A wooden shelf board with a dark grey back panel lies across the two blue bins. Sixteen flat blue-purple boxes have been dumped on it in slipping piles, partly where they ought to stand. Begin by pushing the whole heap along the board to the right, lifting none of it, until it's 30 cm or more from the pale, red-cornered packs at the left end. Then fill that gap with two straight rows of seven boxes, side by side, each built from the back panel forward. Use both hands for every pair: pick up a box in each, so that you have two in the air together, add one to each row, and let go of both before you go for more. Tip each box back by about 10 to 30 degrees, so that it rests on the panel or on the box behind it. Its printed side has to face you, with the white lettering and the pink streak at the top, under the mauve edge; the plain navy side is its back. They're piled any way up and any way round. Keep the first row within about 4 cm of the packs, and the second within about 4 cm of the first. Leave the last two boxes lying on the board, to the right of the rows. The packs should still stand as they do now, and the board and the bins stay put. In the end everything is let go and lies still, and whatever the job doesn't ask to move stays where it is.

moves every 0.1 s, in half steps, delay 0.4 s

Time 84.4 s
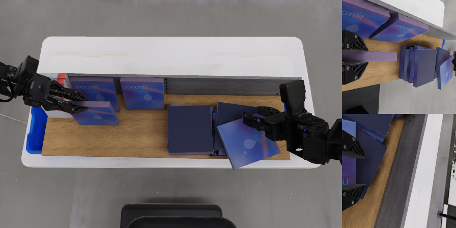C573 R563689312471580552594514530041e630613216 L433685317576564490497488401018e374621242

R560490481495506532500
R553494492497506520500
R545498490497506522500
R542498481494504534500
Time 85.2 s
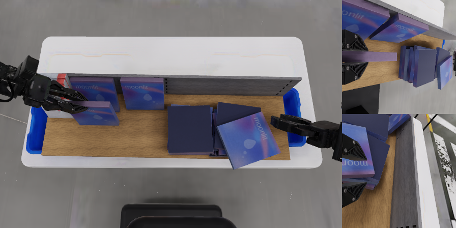C573 R582685304441564549580555523039e629618198 L433685317576564490497488401018e374621242

R537516474489508536500
R535516473491506537500
R527520474492506535500
R521526472490506535500
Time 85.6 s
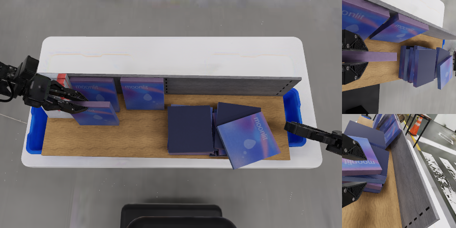C573 R589686299429550549564574517039e629619196 L433685317576564490497488401018e374621242

R509530471489504536500
R503534472489504536500
R495536470488504532500
R494536472490504526500
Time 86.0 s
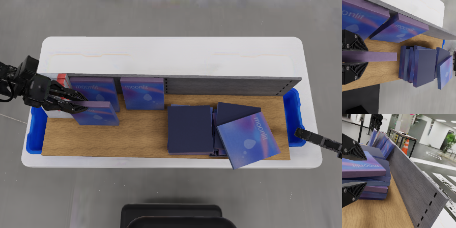C573 R593687295419531550542590512039e629619200 L433685317576564490497488401018e374621242

R493528478491502520500
R495522485493500511500
R497518487496500509500
R496514489497500512500
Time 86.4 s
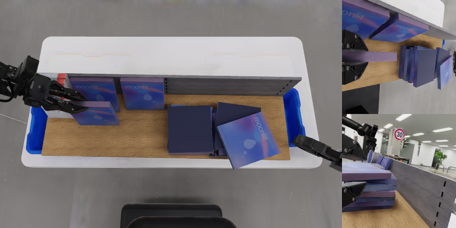C573 R593692290415511552516599505039e630618210 L433685317576564490497488401018e374621242

R495520485495500511500
R495518485495500513500
R495518485493500513500
R495516488494500507500
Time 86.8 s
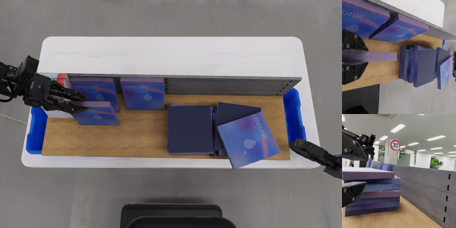C573 R592694288415505552508600504039e630619217 L433685317576564490497488401018e374621242

R498510493
R501506496
hold
hold
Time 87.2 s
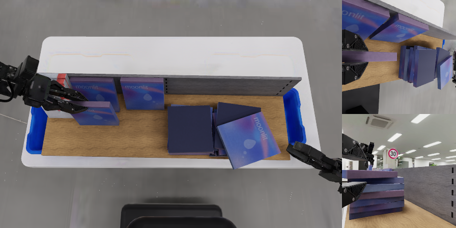C573 R591696286415499553500600501039e629620223 L433685317576564490497488401018e374621242

hold
hold
R477500486
R457500475
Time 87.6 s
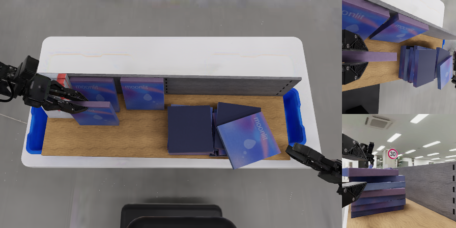C573 R591697286415500553500600500039e629620222 L433685317576564490497488401018e374621242

R459494476
R465492494
R470494507
R472494512
R484496508
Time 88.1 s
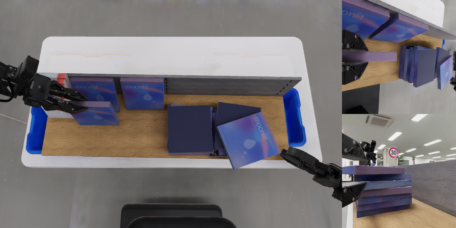C573 R584697282415500552500600500039e629620219 L433685317576564490497488401018e374621242

R487496509
R487496511
R485496511
R485496511
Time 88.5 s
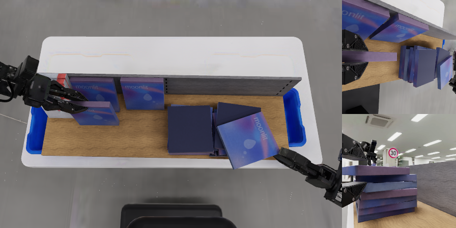C573 R580697283415500553500600500039e629619217 L433685317576564490497488401018e374621242

R485496511
R485496511
R490496508
R495496505
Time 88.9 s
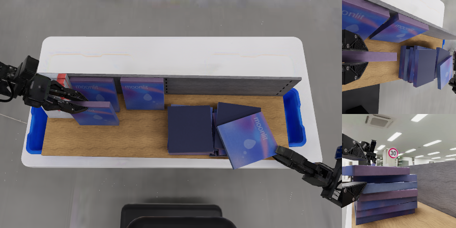C573 R578697284415500553500600500039e629619218 L433685317576564490497488401018e374621242

R497498503
R497498503
R498498501
hold
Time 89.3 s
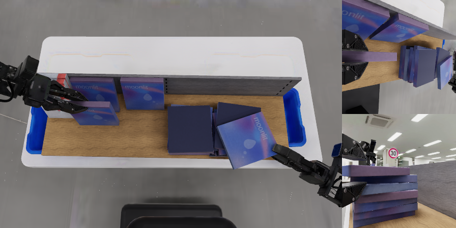C573 R576697285415500553500600500039e629619219 L433685317576564490497488401018e374621242

hold
R500500498500500500461
R500500498500500500461
R502500500500500500471
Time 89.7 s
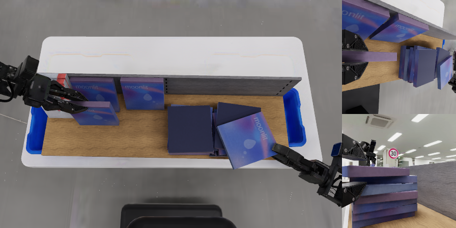C573 R576697286415500553500600500039e629619219 L433685317576564490497488401018e374621242

R502500500500500500482
R502500500500500500482
R500500500500500500482
hold
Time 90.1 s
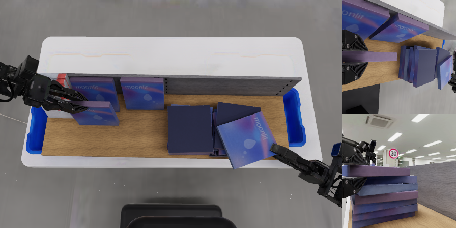C573 R576697286415500552500600500018e629619217 L433685317576564490497488401018e374621242

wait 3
R493472502502498499490
R485444503505498497490
R464422514514494495490
R443416521518490494490
R424416527523486491490
R414420525526484488490
R408420523526482486490
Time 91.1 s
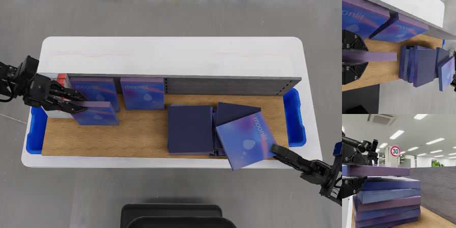C573 R571688286413502549505600503018e630619208 L433685317576564490497488401018e374621242

R409420521526482486490
R409422521526482486490
R409426521526482486490
R417440519524482487490
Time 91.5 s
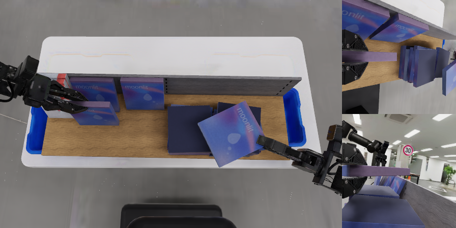C573 R556676290409505540513598517018e630619203 L433685317576564490497488401018e374621242

R428452516521482489490
R446468512517486490490
R443474513519486488490
R434480517522482485490
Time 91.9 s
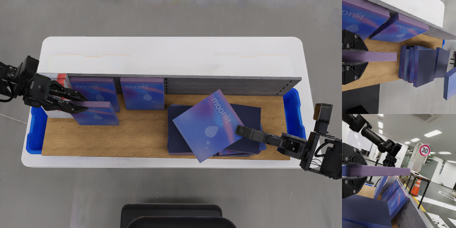C573 R539663294405509530520591535018e630617208 L433685317576564490497488401018e374621242

R450482511515486489490
R452488513517486490490
R440494521522482485490
R429492522527478482490
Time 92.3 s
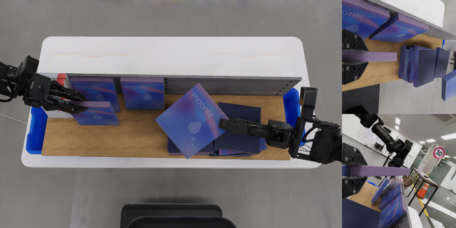C573 R527659297404515522524584549018e630614219 L433685317576564490497488401018e374621242

R430492524527478482490
R430494524527480482490
R430492524527480480490
R435500523527478482490
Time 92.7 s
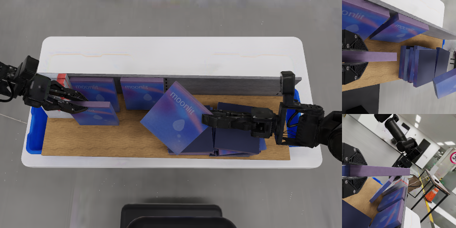C573 R514658301404524511526571565018e625607235 L433685317576564490497488401018e374621242

R437508524527478482490
R445528524527480482490
R451540523527480482490
R461552524525480481490
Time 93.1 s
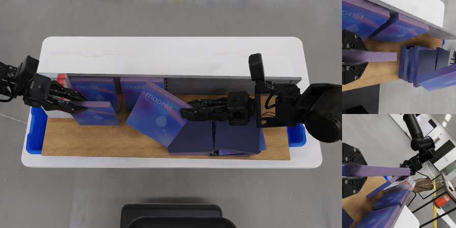C573 R502658305406535504524556579018e618602248 L433685317576564490497488401018e374621242

R466558523523480483490e444492554
R478540513515488489490
R483542510513490489490
R480544516515488487490
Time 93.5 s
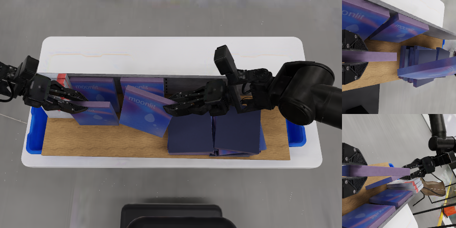C573 R492667311413549498517534593018e607598262 L433685317576564490497488401018e374621242

R478544513515488489490
R487526509508494494490
R490522506505494495490
R490522508508494494490
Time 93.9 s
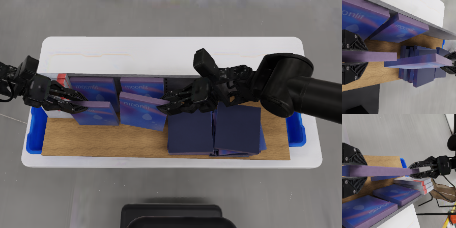C573 R488676313417556496511522597018e600598268 L433685317576564490497488401018e374621242

R490522506507494496490
R492518506507494496490
R493516504505496497490
R493514504505496497490
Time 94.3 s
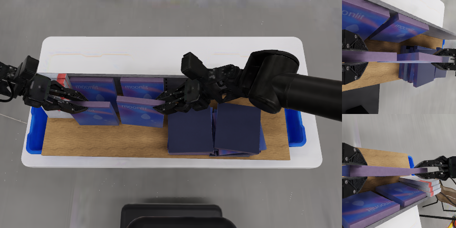C573 R486680315420560496508517598018e595599272 L433685317576564490497488401018e374621242

R493514504505496497490
R493514504505496497490
R495510503
R497506503
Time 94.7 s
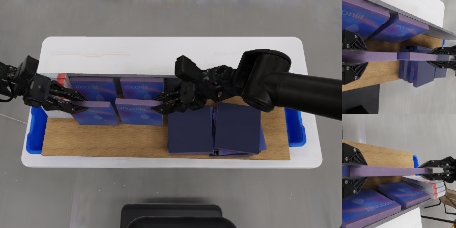C573 R485684316422562496505513599018e592599274 L433685317576564490497488401018e374621242

hold
hold
hold
hold
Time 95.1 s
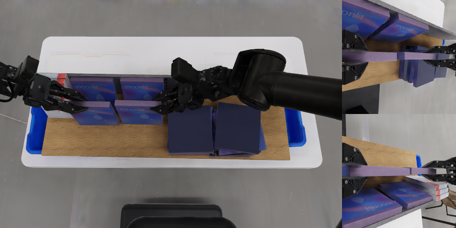C573 R484685317423563496503511599018e590600275 L433685317576564490497488401018e374621243

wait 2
R500510516 L500510516
R501518529 L501518531
R501518529 L503518530
R501516523 L499516522
R500512518 L500514518
R500510516 L500514516
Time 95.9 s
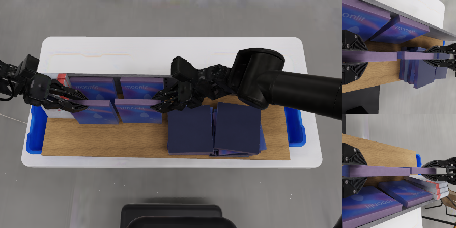C573 R484688320423563496503511599018e589602276 L433687321576564490497488401018e376623245

R499508514 L501512515
R498504508 L500506508
R496504507 L501506506
R498506510 L502510509
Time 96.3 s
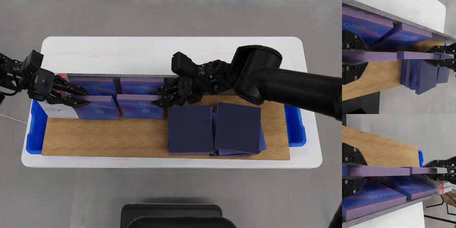C573 R484690324423563496503511599018e587604277 L433689324576564490497489401018e378624249

R498508510 L504512511
R498506508 L502510509
R497500503 L501510504
L500510500
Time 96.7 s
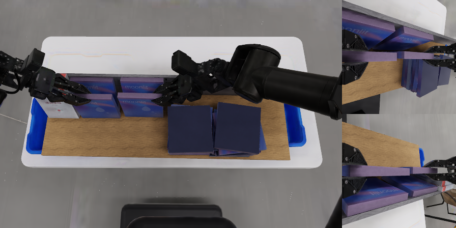C573 R484692326423563496503511599018e585605278 L433691326576564490497489401018e380625251

L500510500
L500508500
L500510500
L500510500
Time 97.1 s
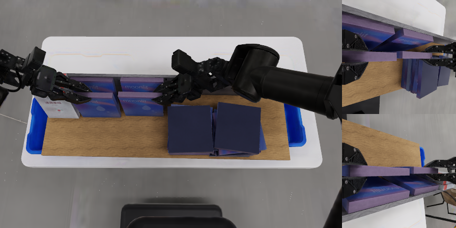C573 R484693327423563496503511599018e584606278 L433691327577563490497489401018e381626253

L500510500
L500508500
L500508500
L500510500
L500510500
L500508500
L500508500
R500498502502500499514 L500510500500500502514
R499494504502500499507 L500510500500500502508
R502492509494500499505 L499506506494500501506
R507496512488500499500 L494496515490500500500
R511498521488500499500 L493494521487498501500
R512502519488500499500 L492492523487498501500
R514498518490502500500 L489488520490500500500
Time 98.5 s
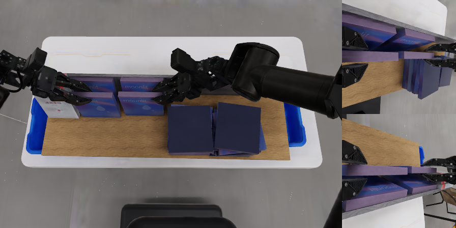C573 R484691327423563494503512599025e584606279 L433692327576564489497487401025e382627254

R519494517494502501500 L483484519494500501500
R529488515 L473478520
R534482512 L466472521
R547470509 L454462522
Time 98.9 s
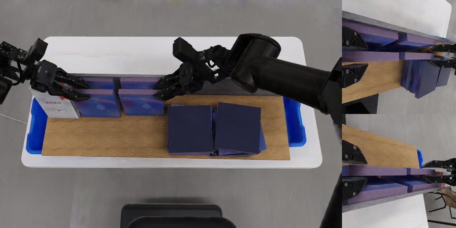C573 R485690330423562488502521598024e582606280 L432691330576562482496477403025e387627260

R558464508 L448454518
R541480508 L468470513
R518496504 L490488508
R505506497 L501496502
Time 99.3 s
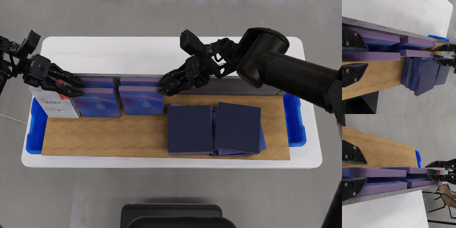C573 R492684332422561488502522598024e584605278 L424685333576563482496476403025e390627263

R505506497 L502496500
R505508497 L502496500
R506508499
R504506499
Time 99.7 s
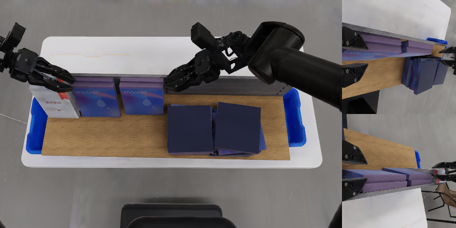C573 R495681333422561488502522598024e586603277 L421683334576563482497476403025e391626265

R504504501
R502502500
hold
hold
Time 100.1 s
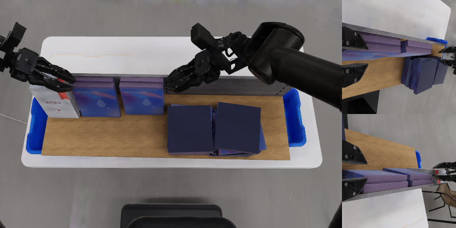C573 R496682333422562488502522598024e587602277 L422683334576563482497477403025e390626264

R504498499499510496540 L523496483503492495513
R508496500499522494540 L546490464507486489513
R509488498499524494536 L557490444507488487509
R505490495499514498518 L544496461504498493500
R503490495500514498508 L540496460504496493500
R507492498499520496500 L551492459507488489500
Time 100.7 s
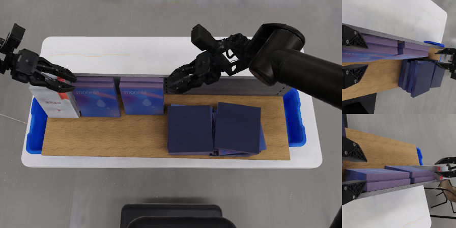C573 R497682334424565496514522597056e589601275 L426681331580560492504481402036e383624256

R507488496499522494500 L556492446507488489500
R502490499501514496500 L542496463504496493500
R501490496500514498500 L540496462502494492500
R504492499499522496500 L549494458506488491500
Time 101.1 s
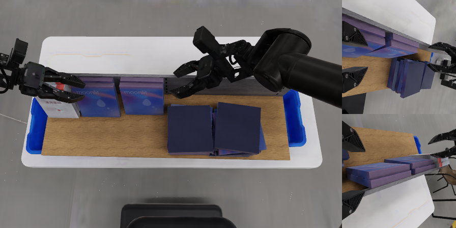C573 R499682333426567506528522594069e593597273 L435679324584555501510486402037e375622243

R505490495499522494500 L556496446507488489500
R501490496500512498500 L540498462502494492500
R500492498500514498500 L538498460502494492500
R504496501501522496500 L547494458507488489500
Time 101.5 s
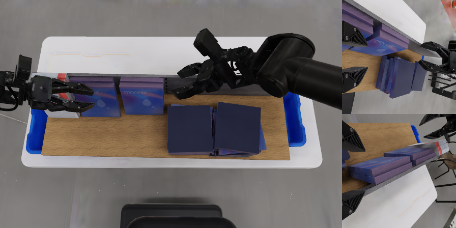C573 R501681333430570516542521588069e596595270 L444677317586549510517490402037e371619233

R503494495499522494500 L557496444507488487500
R501494496500512498500 L538498462502494492500
R500494498500512498500 L538496462502492492500
R506500499501522496500 L547494460506486491500
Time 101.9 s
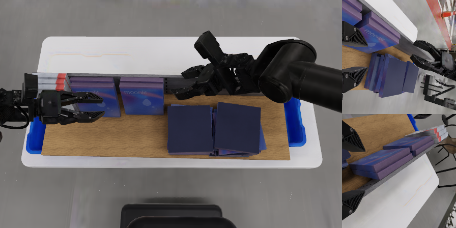C573 R502681333435572524553520583069e598594268 L451676311588544518523493403037e369617225

R503500495499524494500 L559496442507488487500
R499496496499514498500 L538498462502494492500
R499496498500512498500 L538498462502494492500
R504500501501520496500 L546492462507488489500
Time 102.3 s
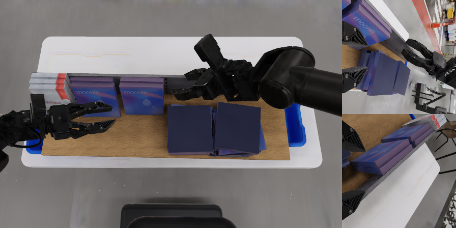C573 R505682333443575534566517573069e600593267 L462674303589536529532498405037e367615218

R503500497501524496500 L559494444505488487500
R499498496500514498500 L536498461502492492500
R501504494499518496500 L515500481
R509508498500532492500
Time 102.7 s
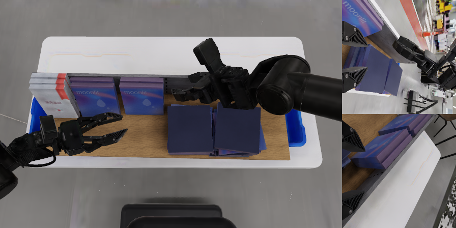C573 R506683333451577541576515563069e600593267 L470672296588528538539500408037e367614214

R504514491498534491500
R503518488498534493500
R506522491500536492500
R505528489498536491500
